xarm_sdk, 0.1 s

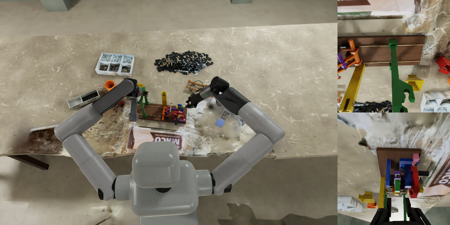R 473 -155 150, 11 57 -82, -99 17 -1, 25. L 519 107 207, 49 -8 -87, 18 98 0, 12. Camera -122 -22 1145, 48 -1 -88, -5 -100 -1
right.set_servo_cartesian([472.9, -154.8, 150.2, -179.0, 35.2, -99.0])
right.set_gripper_position(301)
left.set_servo_cartesian([519.4, 107.4, 207.0, 179.8, 29.6, 169.7])
left.set_gripper_position(143)

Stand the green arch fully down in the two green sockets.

right.set_servo_cartesian([472.9, -154.8, 150.1, -179.0, 35.2, -99.0])
right.set_gripper_position(305)
left.set_servo_cartesian([519.3, 106.9, 205.7, 179.9, 29.6, 169.7])
left.set_gripper_position(0)
